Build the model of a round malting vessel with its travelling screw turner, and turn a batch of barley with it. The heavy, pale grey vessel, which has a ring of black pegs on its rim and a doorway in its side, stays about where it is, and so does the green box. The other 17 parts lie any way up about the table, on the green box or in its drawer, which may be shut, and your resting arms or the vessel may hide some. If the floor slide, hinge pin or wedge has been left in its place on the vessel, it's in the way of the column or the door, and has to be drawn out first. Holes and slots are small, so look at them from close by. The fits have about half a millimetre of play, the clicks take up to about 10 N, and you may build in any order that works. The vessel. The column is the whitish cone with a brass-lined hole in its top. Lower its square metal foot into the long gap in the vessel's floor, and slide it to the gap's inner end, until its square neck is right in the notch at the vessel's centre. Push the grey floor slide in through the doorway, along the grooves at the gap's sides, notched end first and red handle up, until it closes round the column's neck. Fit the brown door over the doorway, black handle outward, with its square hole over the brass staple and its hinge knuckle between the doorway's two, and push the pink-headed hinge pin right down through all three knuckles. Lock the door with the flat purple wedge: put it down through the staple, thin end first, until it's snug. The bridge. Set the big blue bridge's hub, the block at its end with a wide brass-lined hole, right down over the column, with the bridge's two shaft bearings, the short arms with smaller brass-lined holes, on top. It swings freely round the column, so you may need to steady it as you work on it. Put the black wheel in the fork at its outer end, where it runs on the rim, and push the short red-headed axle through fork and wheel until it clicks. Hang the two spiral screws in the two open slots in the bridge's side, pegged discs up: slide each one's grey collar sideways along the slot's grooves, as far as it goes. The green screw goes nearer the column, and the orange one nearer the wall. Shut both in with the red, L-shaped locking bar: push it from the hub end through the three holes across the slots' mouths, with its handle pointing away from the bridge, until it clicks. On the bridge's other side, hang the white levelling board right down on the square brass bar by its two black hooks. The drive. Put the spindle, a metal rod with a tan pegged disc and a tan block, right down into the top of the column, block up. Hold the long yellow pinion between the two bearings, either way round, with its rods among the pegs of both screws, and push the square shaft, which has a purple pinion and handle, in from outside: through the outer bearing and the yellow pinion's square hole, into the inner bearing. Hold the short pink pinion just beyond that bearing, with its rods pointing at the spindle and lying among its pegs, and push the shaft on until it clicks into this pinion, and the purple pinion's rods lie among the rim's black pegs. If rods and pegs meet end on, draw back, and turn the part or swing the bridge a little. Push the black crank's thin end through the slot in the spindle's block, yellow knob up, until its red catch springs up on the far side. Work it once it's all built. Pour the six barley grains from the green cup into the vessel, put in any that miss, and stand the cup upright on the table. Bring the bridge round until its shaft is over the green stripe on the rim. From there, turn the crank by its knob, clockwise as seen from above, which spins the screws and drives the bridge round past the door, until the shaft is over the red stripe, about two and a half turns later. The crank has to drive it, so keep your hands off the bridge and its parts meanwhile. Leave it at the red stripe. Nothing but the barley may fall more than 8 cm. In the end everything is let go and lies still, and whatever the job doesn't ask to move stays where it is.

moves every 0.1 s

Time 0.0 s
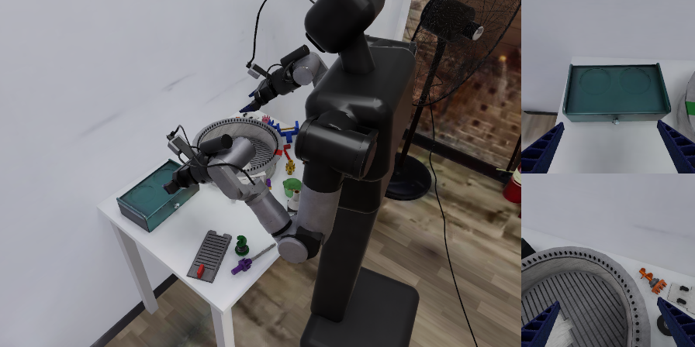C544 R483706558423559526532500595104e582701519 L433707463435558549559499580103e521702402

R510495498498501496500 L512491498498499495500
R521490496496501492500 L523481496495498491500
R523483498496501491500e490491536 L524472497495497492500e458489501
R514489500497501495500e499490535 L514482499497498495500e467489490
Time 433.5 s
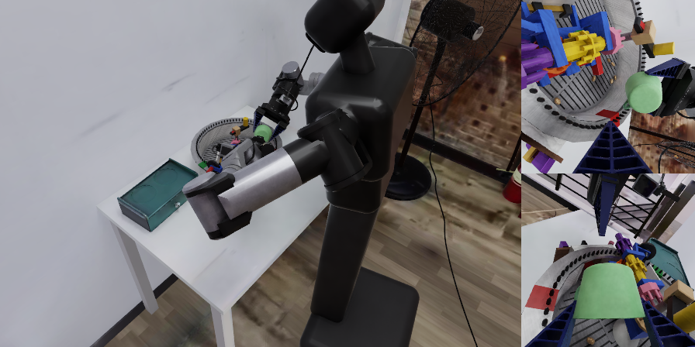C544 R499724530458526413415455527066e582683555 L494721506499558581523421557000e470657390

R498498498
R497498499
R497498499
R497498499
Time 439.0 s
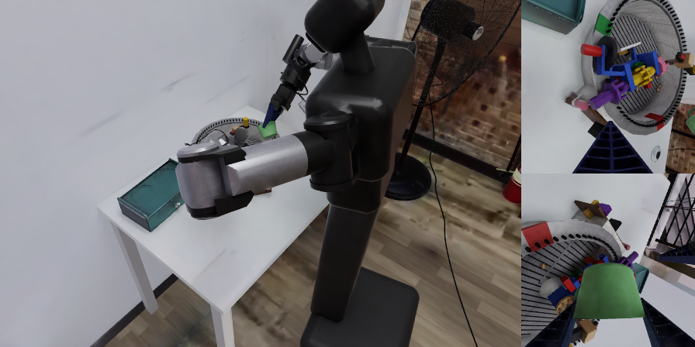C544 R502708521456570444480432430066e601676558 L473717482491576565534441574000e469629380

R497487486500495508490
R496487474499490513490
R495486468497489515490
R495488469497490515490
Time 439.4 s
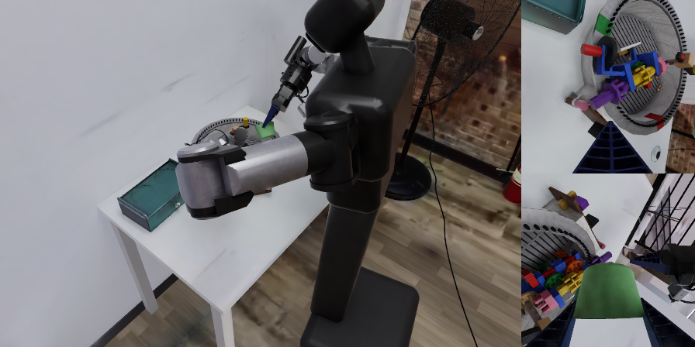C544 R500702511451561438503430429066e601680554 L473717482491576565534441574000e469629380

R496487469497491516490
R497486470497492517490
R497485471497493517490
R497484472497494517490
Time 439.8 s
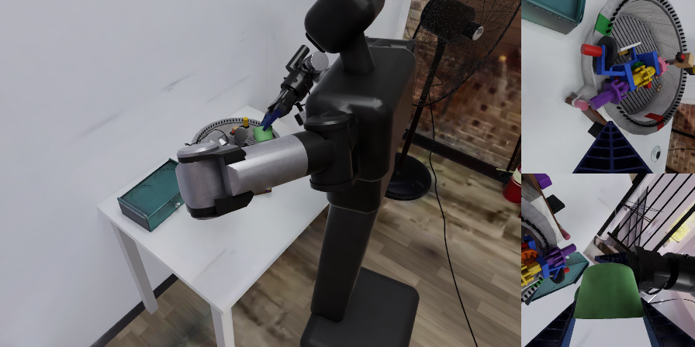C544 R498695500445545430530432433066e603686546 L473717482491576565534441574000e469629380

R497483474497497518490
R497483476498499518490
R496485480499501518490
R495487483500503518490e512513462
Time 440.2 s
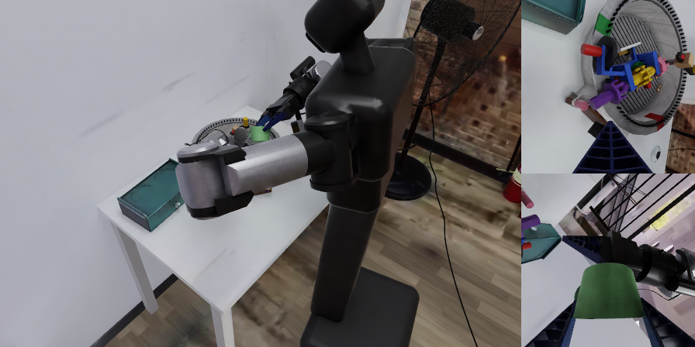C544 R495688491435527429548443433066e607691535 L473717482491576565534441574000e469629380

R496493489502507516490e517510458
R496496494503510515490
R498506499506512511490
R499515503508514507490
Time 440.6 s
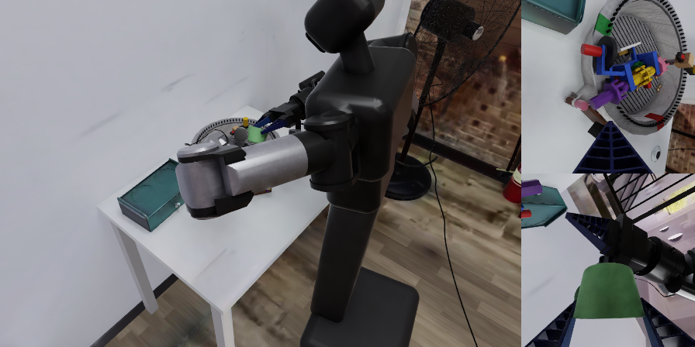C544 R493688490420518443547459421066e615693518 L473717482491576565534441574000e469629380

R505524505511513502490
R509532506513512498490
R507519503507507498490
R510518501506504496490e516489496
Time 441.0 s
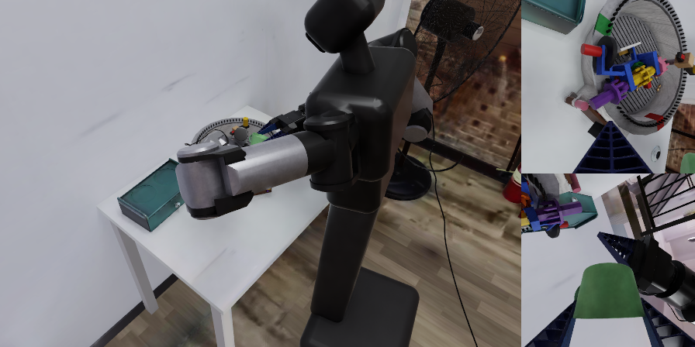C544 R496697492413526457535470411066e623689507 L473717482491576565534441574000e469629380

R513527504510505495490e518486495
R514527501509504494490
R515526500509503493490
R518528500510502493490
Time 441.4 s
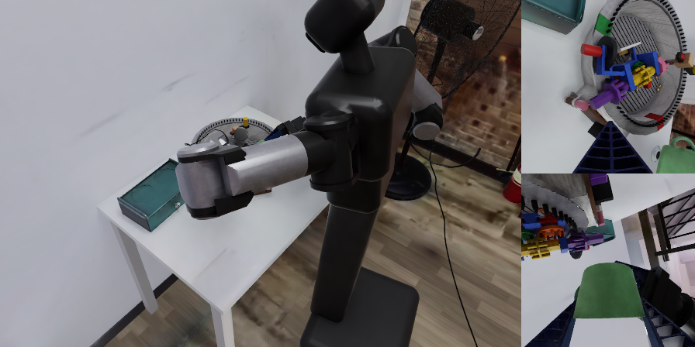C544 R502710495414540469527483405066e629683503 L473717482491576564534441574000e469629380

R519528500509502492490e513486490
R521526499508501492490
R524525497509499491490
R525527498509498491490
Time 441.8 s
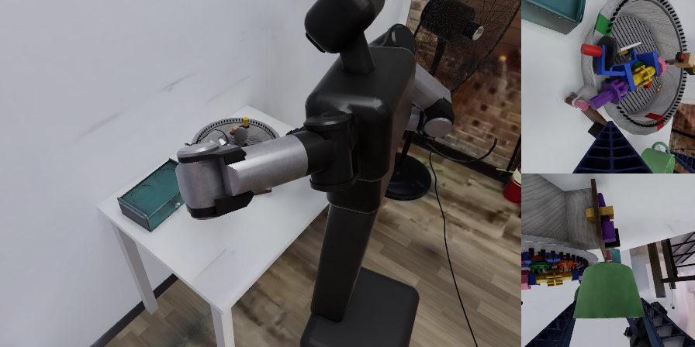C544 R511721495420555476524493403066e634678498 L473717482491576564534441574000e469629380

R525524497508498491490
R527526496508498490490
R524523495507498491490
R515515497504498494490e505493499
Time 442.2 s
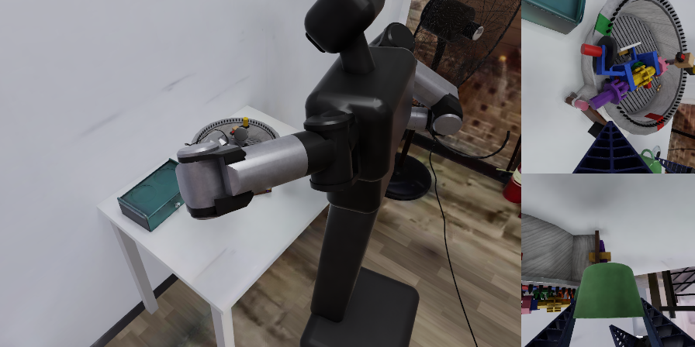C544 R521731494428567480526500404066e638673494 L473717482491576564534441574000e469629380

R508514498502499497490e503498505
R505517498
R505518497501499498490
R504515498
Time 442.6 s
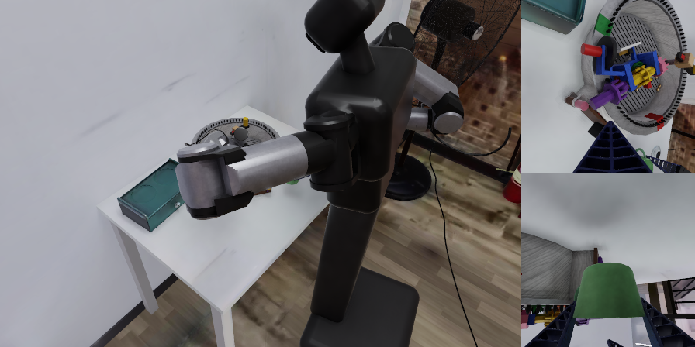C544 R523736494430569481527501404066e638673496 L473717482491576564534441574000e469629380

R503512498
R502509498501499499490
R502507498
R501506498
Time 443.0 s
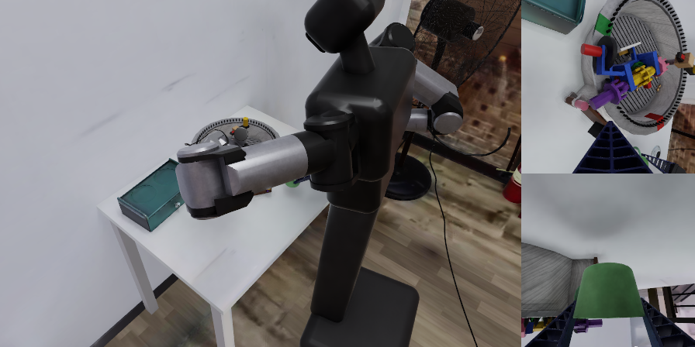C544 R524740494431570482528502404066e638673496 L473717482491576564534441574000e469629380

R501507498
R501507498
R502506498501499499490
R502504498
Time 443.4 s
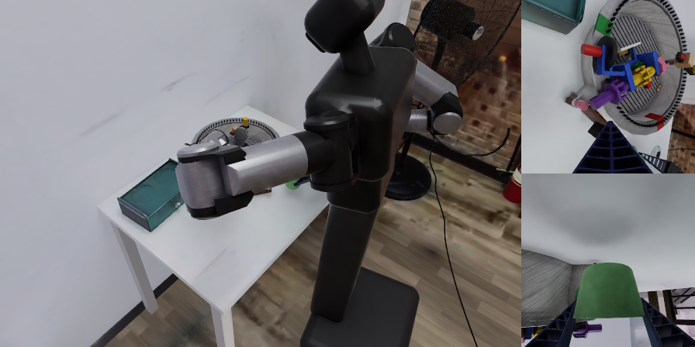C544 R524742494431570482528503404066e638673496 L473717482491576564534441574000e469629380

R500502498e500500505
R500501498e501500505
hold
hold
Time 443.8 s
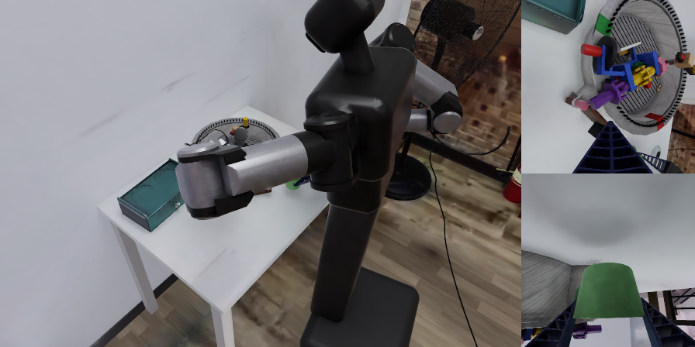C544 R524743494431571482528503404066e638674498 L473717482491576564534441574000e469629380

hold
R500509499
R500516500
R501516499
R501513499
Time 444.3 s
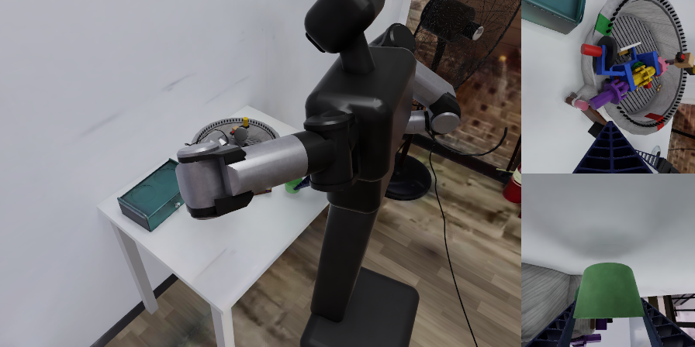C544 R524748494431571482528503404066e637675499 L473717482491576564534441574000e469629380

R500510499
R500508499
R500506499
R500506499
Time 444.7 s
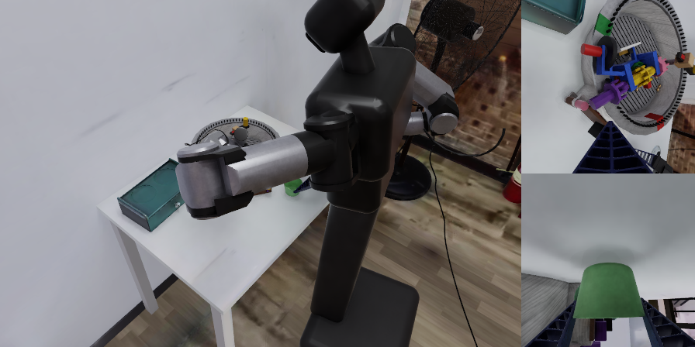C544 R524751493432571482528503404066e636676500 L473717482491576564534441574000e469629380

R500505500
R500505500
R500505500
R500503499
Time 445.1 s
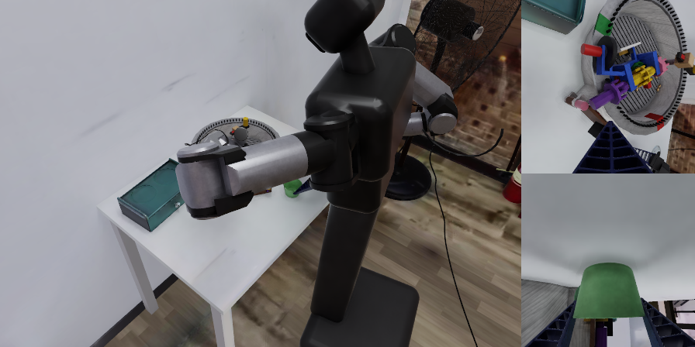C544 R524753494431571482528503404066e635677501 L473717482491576564534441574000e469629380

hold
hold
hold
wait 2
R501501500500500500516
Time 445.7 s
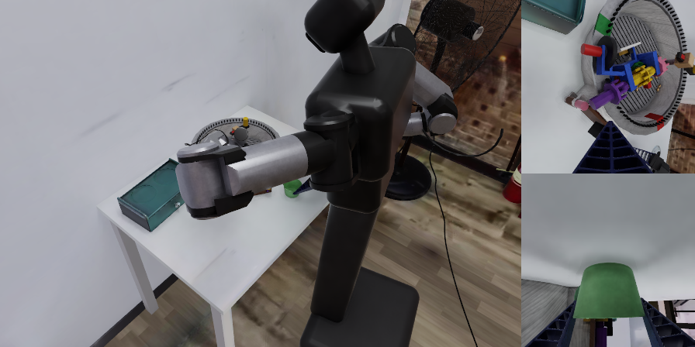C544 R524753493431570482528503404066e635677501 L473717482491576564534441574000e469629380

R501501500500500500516
R500501500500500500513
hold
hold
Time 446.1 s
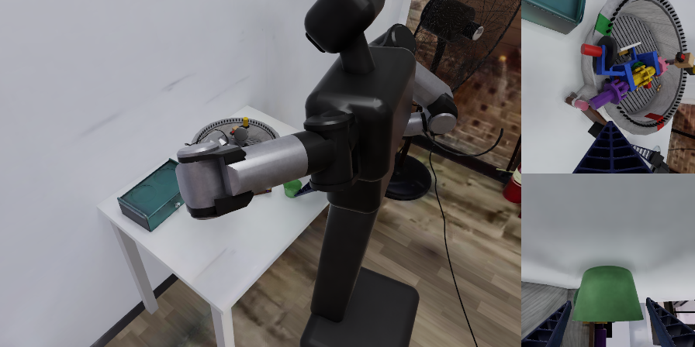C544 R524753493431571482528503404080e636676502 L473717482491576564534441574000e469629380

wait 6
R510489503
R520478506
R516471512499493499500
R506465515498487499500
